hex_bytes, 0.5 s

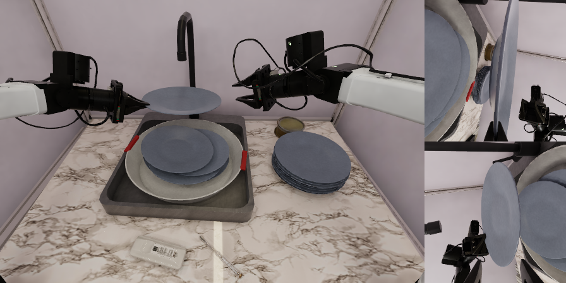R 76 265 531, -77 39 50, 32 92 -22, 37. L -188 311 533, 81 36 46, 25 -93 28, 3. Camera 563, 1 64 77, 100 -2 0

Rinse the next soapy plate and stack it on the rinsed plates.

8037FC7F97F27F880099F7EC8658017B77E1853FFF
